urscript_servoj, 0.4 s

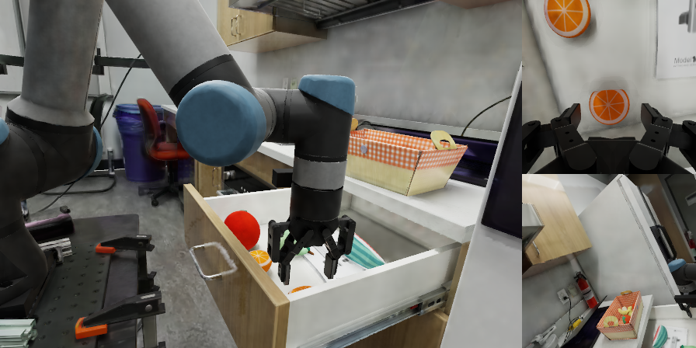R joints -211 -73 127 -144 -90 -115, 458 -120 109, 0 0 -100, 99 -11 0, 69. Camera 223 -466 388, 37 89 -27, 93 -37 5
servoj([-3.6845, -1.2708, 2.2186, -2.5161, -1.5734, -2.0011])
rq_move(48)

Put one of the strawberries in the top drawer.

servoj([-3.5829, -1.3793, 2.0197, -2.2080, -1.5736, -1.9540])
rq_move(50)
